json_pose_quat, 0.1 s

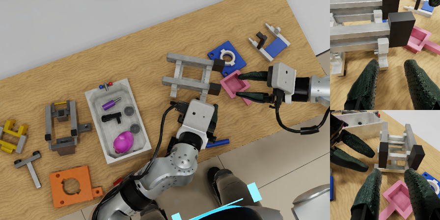R 278 -180 125, 51 80 -33, 85 -52 7, 27. L 274 -97 82, 64 -59 -49, -68 -73 0, 30. Camera 85 78 951, 24 -10 -97, -38 -92 0
{"right": {"position": [0.278, -0.180, 0.125], "rotation": [0.260, -0.700, -0.415, -0.520], "gripper": 0.027}, "left": {"position": [0.274, -0.097, 0.082], "rotation": [0.182, 0.804, -0.317, 0.469], "gripper": 0.030}}

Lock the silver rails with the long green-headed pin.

{"right": {"position": [0.278, -0.199, 0.110], "rotation": [0.245, -0.707, -0.486, -0.451]}, "left": {"position": [0.285, -0.086, 0.081], "rotation": [0.159, 0.810, -0.302, 0.477]}}
